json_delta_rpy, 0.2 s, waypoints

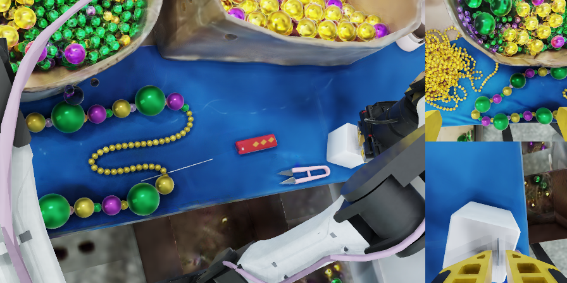R 172 -487 79, -4 -21 -98, -99 14 1, 10. L 271 195 306, 45 0 -89, 1 -100 1, 94. Camera 24 202 865, 22 -44 -87, -25 -89 39

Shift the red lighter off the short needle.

{"right": {"position": {"x": 3.9, "y": 11.1, "z": 11.7}, "rotation": {"roll": -0.6, "pitch": 0.0, "yaw": 0.5}}, "left": {"position": {"x": 0.0, "y": 0.0, "z": 0.1}}}
